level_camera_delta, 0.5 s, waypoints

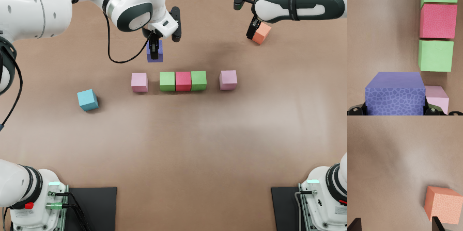R 312 882 694, 4 100 3, 47 -4 88, 89. L -82 873 592, -3 100 0, 4 0 -100, 59. Camera 1029, -1 94 35, 100 1 0

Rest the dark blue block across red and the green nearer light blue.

R551511561497514504501 L564502447499502498460
